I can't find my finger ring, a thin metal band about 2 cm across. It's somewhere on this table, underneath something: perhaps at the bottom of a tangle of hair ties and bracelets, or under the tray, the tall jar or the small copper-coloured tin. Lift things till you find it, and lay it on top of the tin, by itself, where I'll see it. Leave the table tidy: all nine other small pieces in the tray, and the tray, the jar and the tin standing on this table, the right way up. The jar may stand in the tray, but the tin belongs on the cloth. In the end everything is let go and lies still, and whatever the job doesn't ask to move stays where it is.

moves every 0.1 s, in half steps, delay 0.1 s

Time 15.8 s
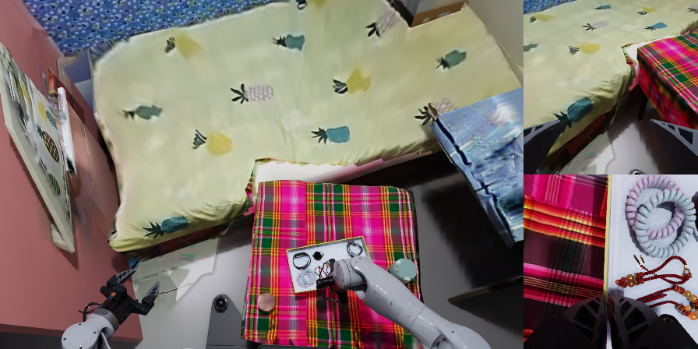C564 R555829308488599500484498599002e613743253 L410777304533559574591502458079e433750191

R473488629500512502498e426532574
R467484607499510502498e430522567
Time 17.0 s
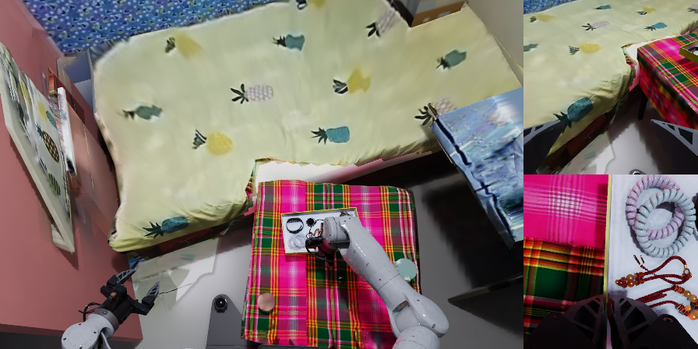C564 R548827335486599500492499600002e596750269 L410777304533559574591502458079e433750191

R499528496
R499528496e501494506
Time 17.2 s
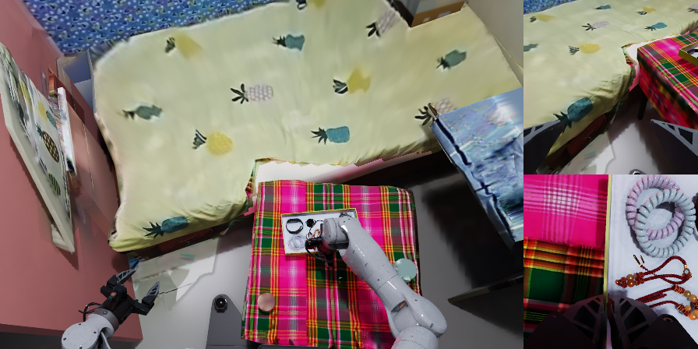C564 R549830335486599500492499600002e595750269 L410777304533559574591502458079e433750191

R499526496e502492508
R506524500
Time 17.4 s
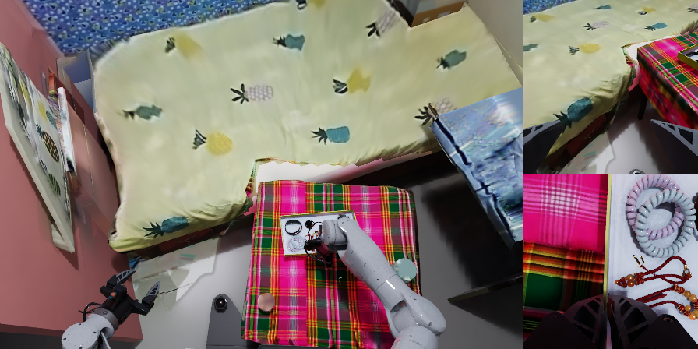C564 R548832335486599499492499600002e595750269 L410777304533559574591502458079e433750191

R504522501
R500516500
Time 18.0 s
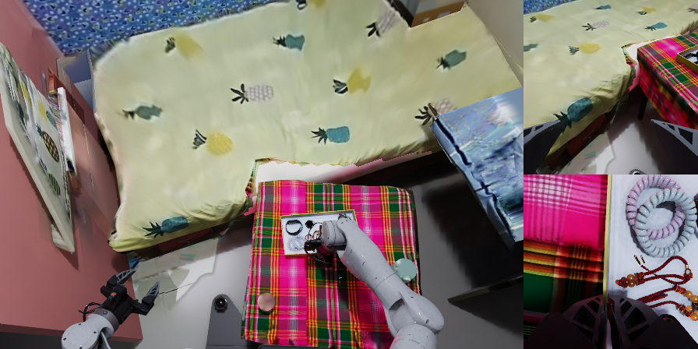C564 R548835336486599500492499600002e594750270 L410777304533559574591502458079e433750191

R500506494498502500518
R500506494498500500513
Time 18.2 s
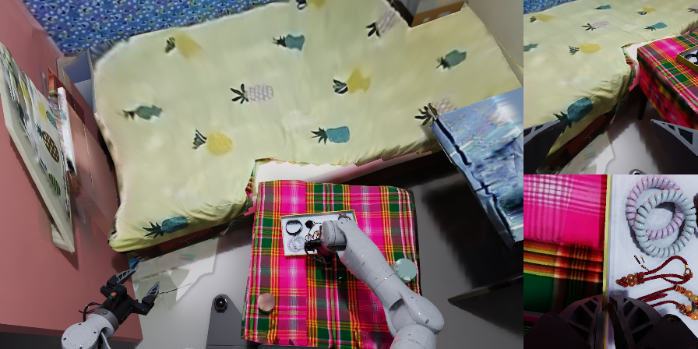C564 R548836335486599500493499600017e594750270 L410777304533559574591502458079e433750191

hold
hold
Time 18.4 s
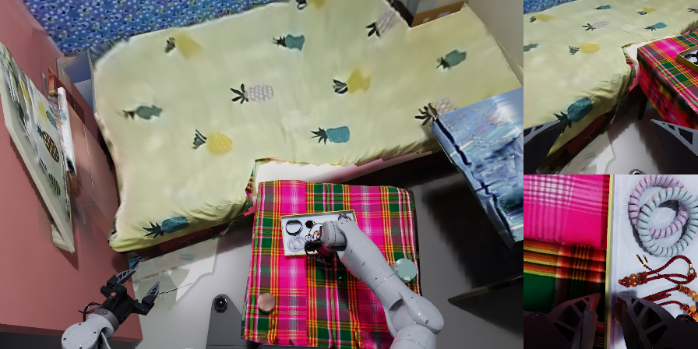C564 R549836335486599499493499600019e594751270 L410777304533559574591502458079e433750191

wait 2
R500490500
R500478500
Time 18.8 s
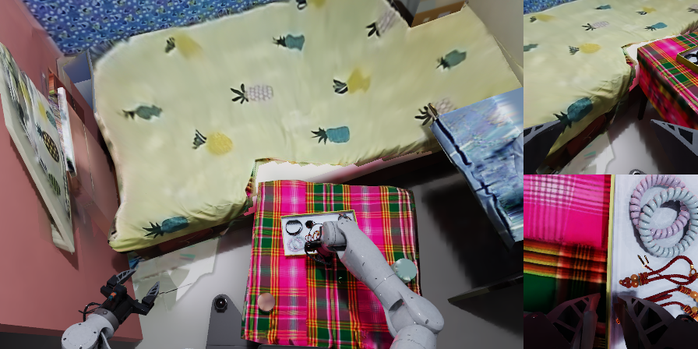C564 R548836335486599499492500600019e594750270 L410777304533559574591502458079e433750191

R505448497
R511422493e544462503
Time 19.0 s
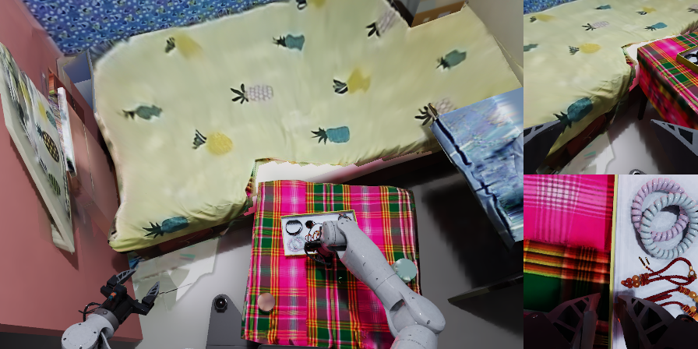C564 R548832333486599498493501600019e597749270 L410777304533559574591502458079e433750191

R518424489502500500512e551458497
R527442483503498497512
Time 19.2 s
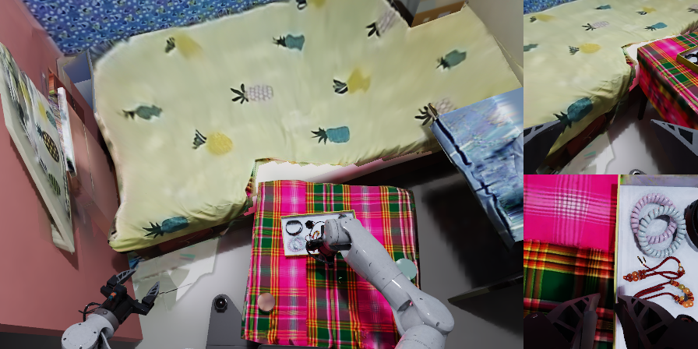C564 R550824332486599499493500600024e601746269 L410777304533559574591502458079e433750191

R517470485502500500507
R507490494
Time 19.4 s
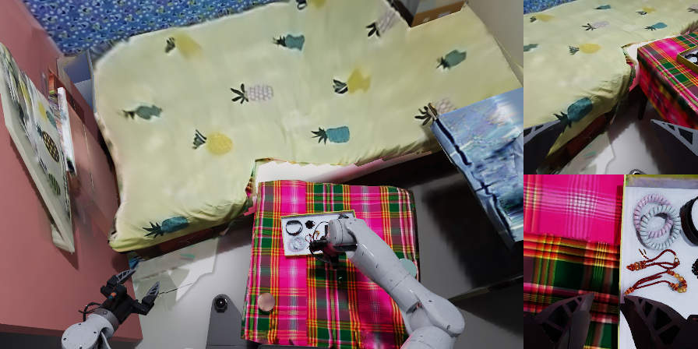C564 R551820331486599500493499600030e604744268 L410777304533559574591502458079e433750191

hold
hold
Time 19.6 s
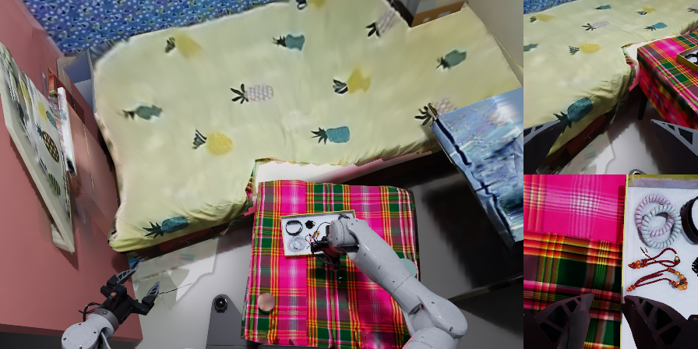C564 R552820330486599499493500600030e604743268 L410777304533559574591502458079e433750191

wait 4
R501504496500502498500e497506497
R506512484499512496500e495520481
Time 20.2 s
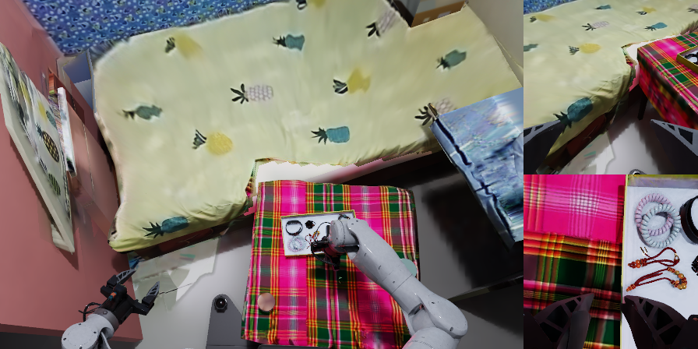C564 R552820330487599500494499600030e604744267 L410777304533559574591502458079e433750191

R510524467499524494500e492540459
R520534450496536493500e488552437
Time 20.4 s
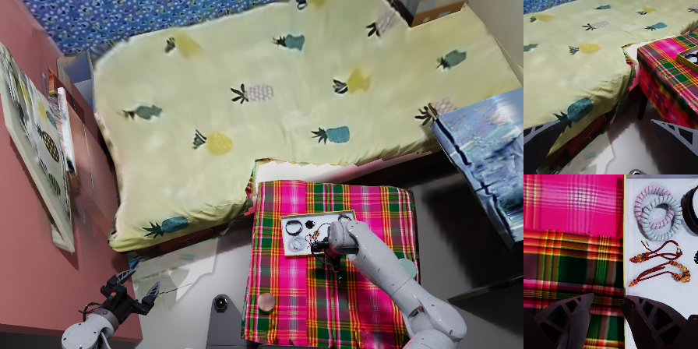C564 R554822328490599501502499600030e604747263 L410777304533559574591502458079e433750191

R531538436494544493500e484556421
R543538431496550491500e486550413
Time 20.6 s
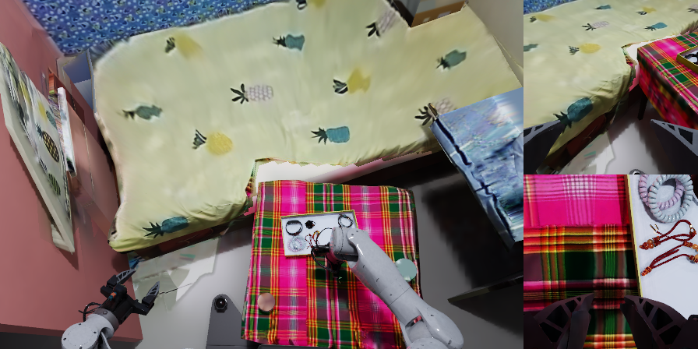C564 R558825323494600502518499598030e602752256 L410777304533559574591502458079e433750191

R548534430496550491500e487540415
R542528438496540493500e490528426
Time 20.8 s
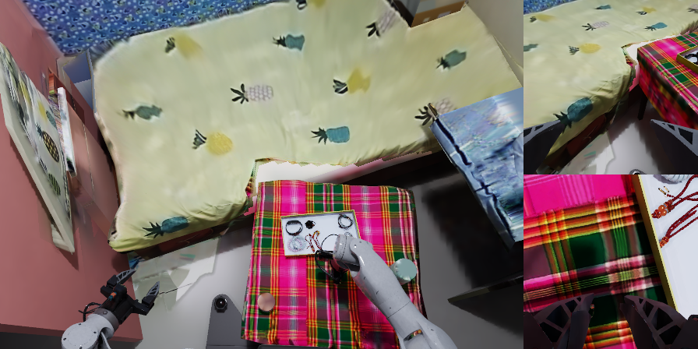C564 R563829317498600502536499593030e601756248 L410777304533559574591502458079e433750191

R529518458497526497500e492516451
R509508479498510499500e497508478
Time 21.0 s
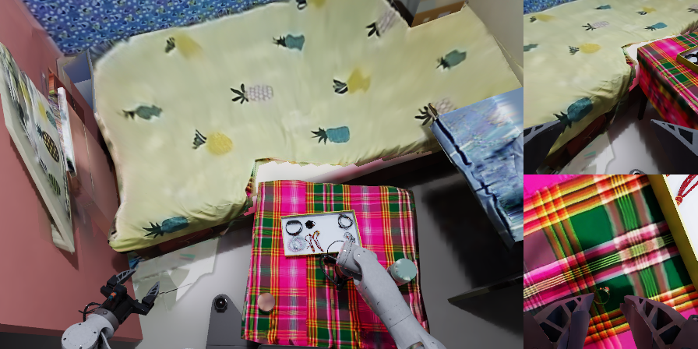C564 R567831312500600501545499589030e601758243 L410777304533559574591502458079e433750191

R500502494
hold
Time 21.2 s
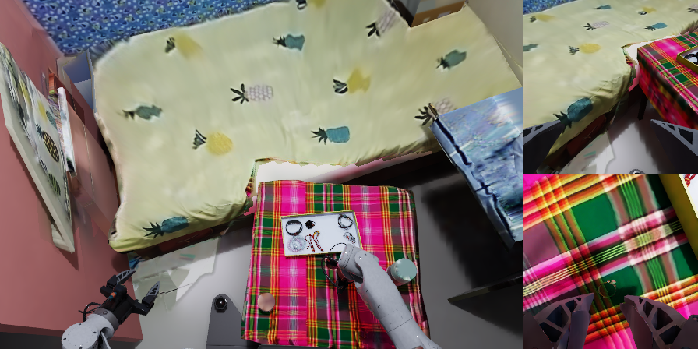C564 R567831312501600500546499589030e600759242 L410777304533559574591502458079e433750191

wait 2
R498506499500502500500
R498512499500506500500
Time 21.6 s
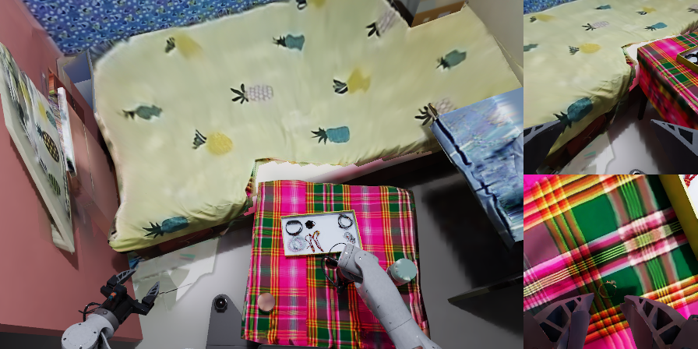C564 R567831311500600500546499589030e600759242 L410777304533559574591502458079e433750191

R500514500500506500500
R502510500
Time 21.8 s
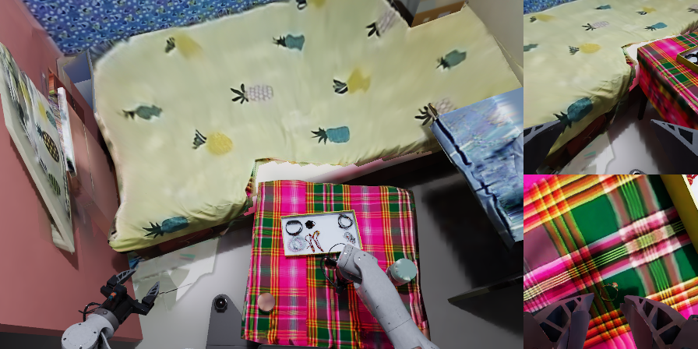C564 R567832311500600500548499588030e599759242 L410777304533559574591502458079e433750191

R502508500
R500510500
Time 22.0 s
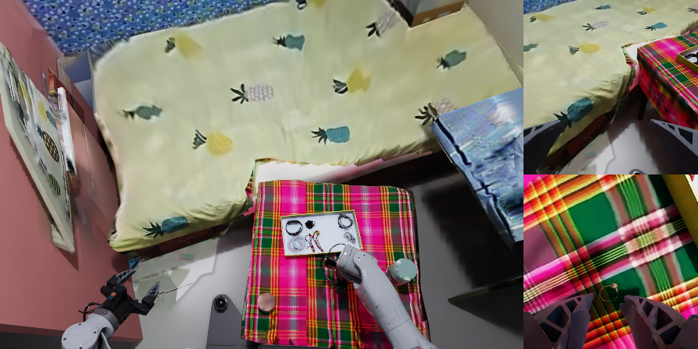C564 R567833311501600500549499587030e599760241 L410777304533559574591502458079e433750191

R500510500
R500508500e505496505
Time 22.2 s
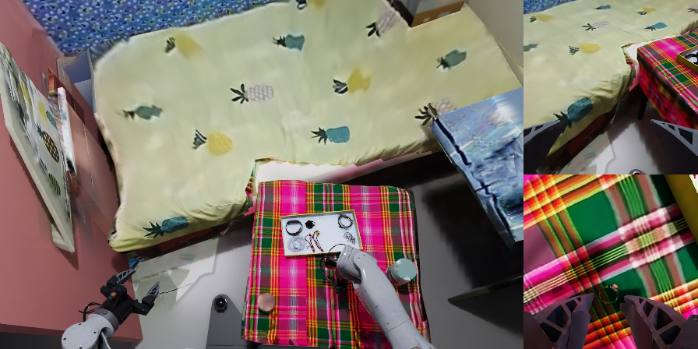C564 R567834311501600500549499587030e599760241 L410777304533559574591502458079e433750191

R500506500e508494506
R505506503
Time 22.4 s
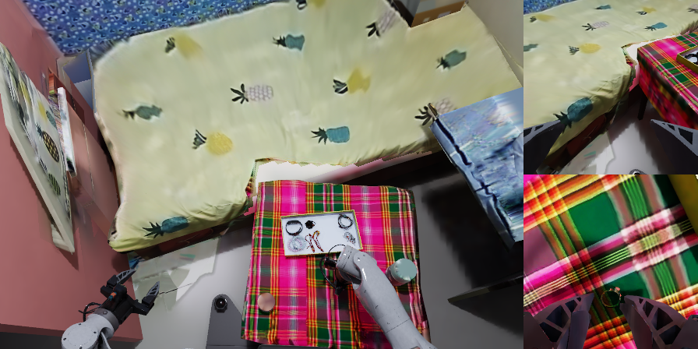C564 R566835311500600500549500587030e599760242 L410777304533559574591502458079e433750191

R503508503
R500508502
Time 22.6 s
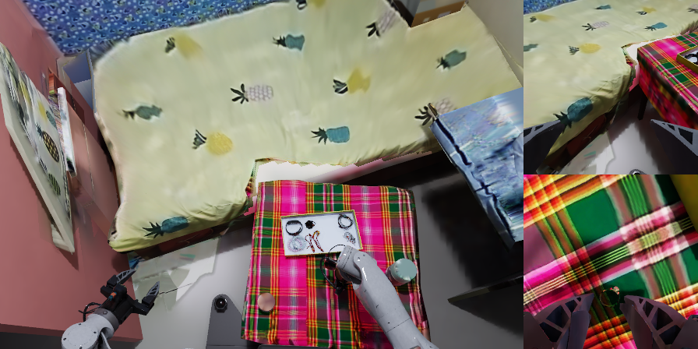C564 R567836311501600500549499587030e599760242 L410777304533559574591502458079e433750191

R498508500
R500508500
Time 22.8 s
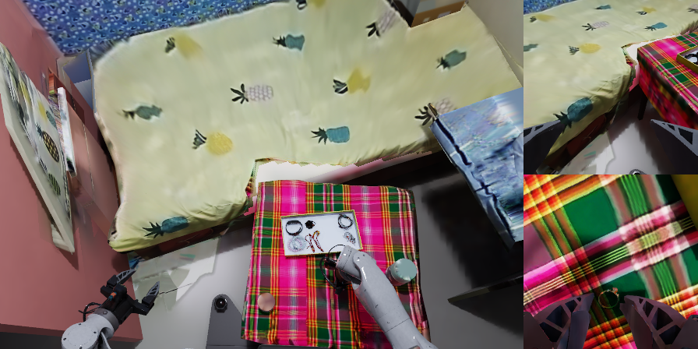C564 R567836311501600501549499587030e599760242 L410777304533559574591502458079e433750191

R500508500
R500508500
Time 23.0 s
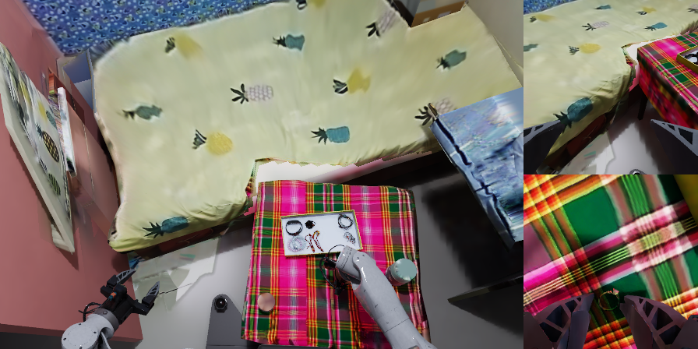C564 R567837311501600500549499587030e598760242 L410777304533559574591502458079e433750191

R500506500
R500506500
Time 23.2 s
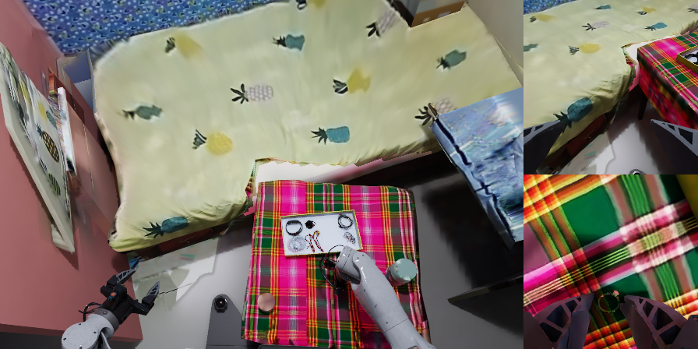C564 R567838311501600500549499587030e598760242 L410777304533559574591502458079e433750191

hold
hold
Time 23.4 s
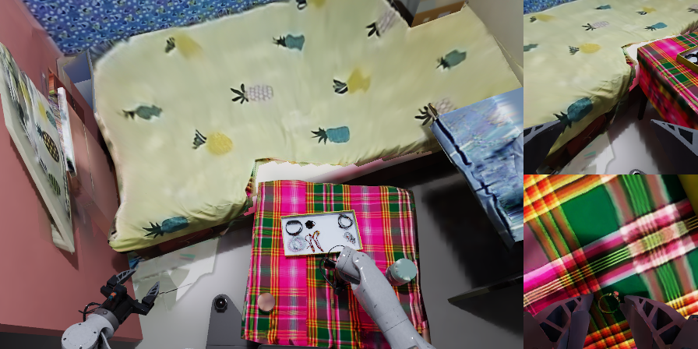C564 R567838311501600500549499587030e598760242 L410777304533559574591502458079e433750191

hold
hold
R502502500500502500481
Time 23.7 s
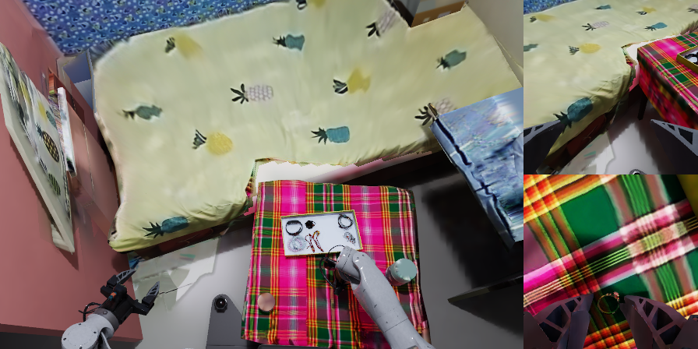C564 R567838311500600501549499587030e598760242 L410777304533559574591502458079e433750191

R502502500500502500481
R502502500500500500489
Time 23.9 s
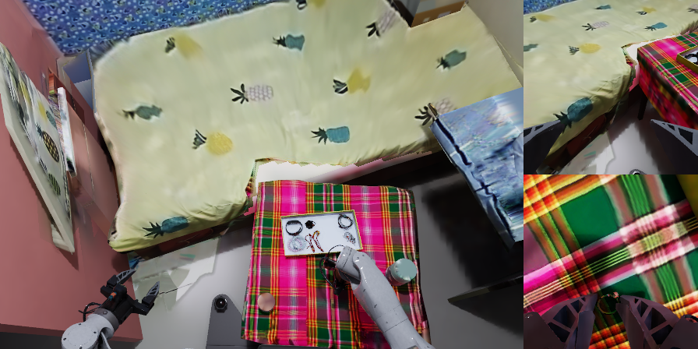C564 R567838311500600501549499587018e598760242 L410777304533559574591502458079e433750191

R502502500500500500494
R502502500500500500494
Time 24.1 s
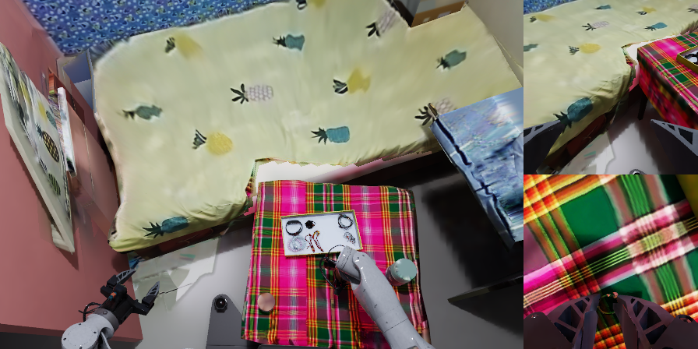C564 R567838311500600501549500587018e598760241 L410777304533559574591502458079e433750191

R502502500500500500494
R502494500500500500504
R502486500
R502462500
R500444502
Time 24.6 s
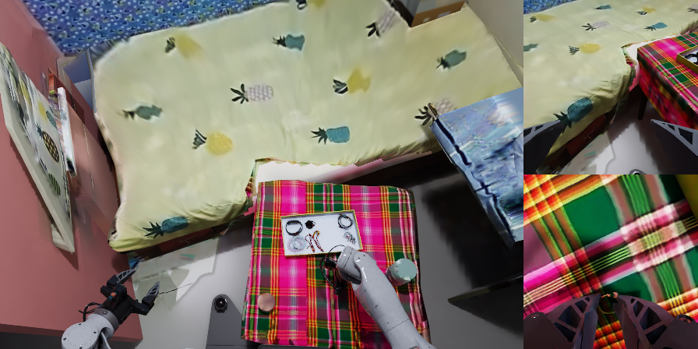C564 R567836311500600500549500587018e599760242 L410777304533559574591502458079e433750191

R502442508
R501450506
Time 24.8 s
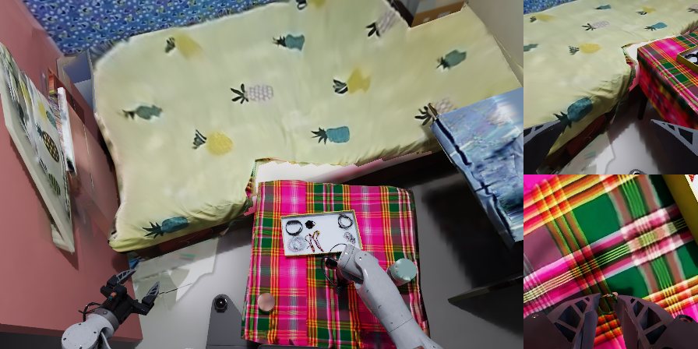C564 R567829311500600500549500587018e602757243 L410777304533559574591502458079e433750191

R501472504
R501490504
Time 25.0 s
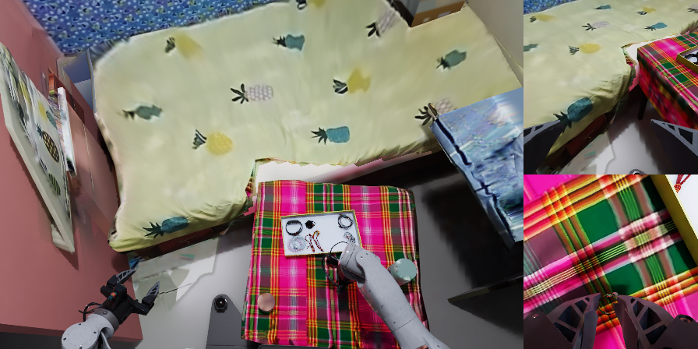C564 R567826311500600500549500587018e603756243 L410777304533559574591502458079e433750191

hold
hold
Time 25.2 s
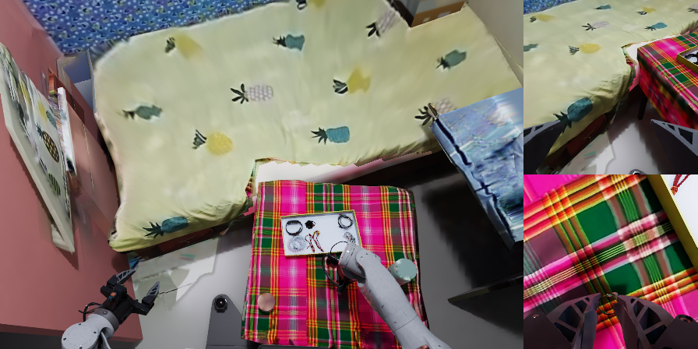C564 R567826311500600501549500587018e604756243 L410777304533559574591502458079e433750191

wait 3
R492500502500498500500e497500505
R468500504499490502500e491504515
R431500505500480508500e484506527
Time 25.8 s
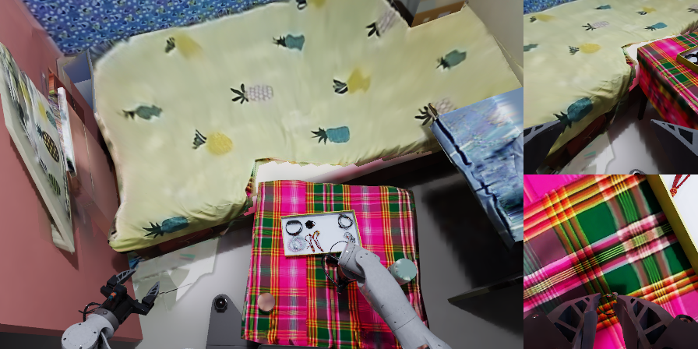C564 R565826311500600500547500588018e603756245 L410777304533559574591502458079e433750191

R398500505501470510500e476508537
R376496500501460512500e469506549
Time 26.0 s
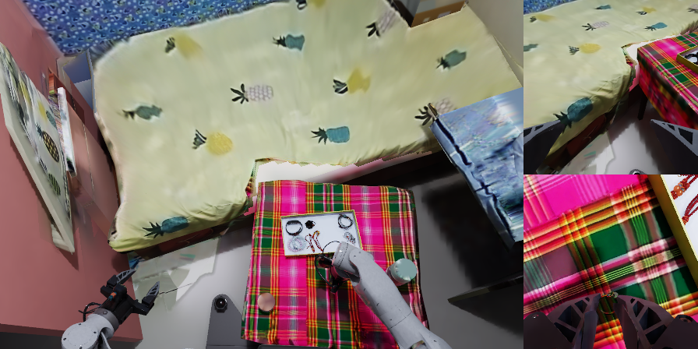C564 R558826312497600500541501591018e602756247 L410777304533559574591502458079e433750191

R357490497503452514500e464504561
R351488490505446511500e457500569
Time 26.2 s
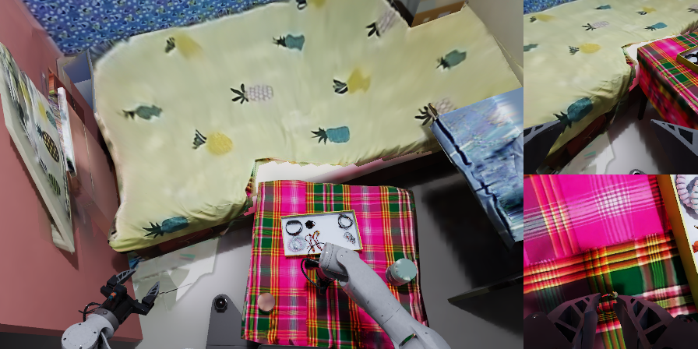C564 R541825311491600499522503598018e597757254 L410777304533559574591502458079e433750191

R351486480504440509500e453494576
R359484472505436505500e450486579
